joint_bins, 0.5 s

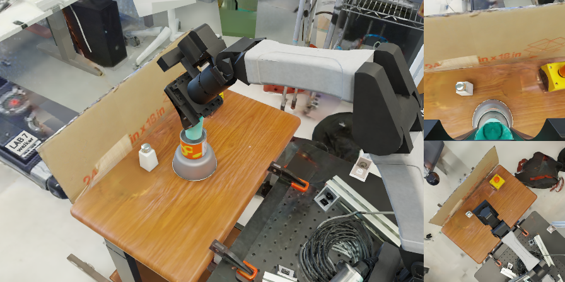R joints -3 126 110 -36 0 0, 542 -27 152, 62 -3 -78, -5 -100 0, 45. Camera 166 420 706, 40 -55 -73, -81 -59 1

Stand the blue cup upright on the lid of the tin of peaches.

128 127 125 131 128 128 223
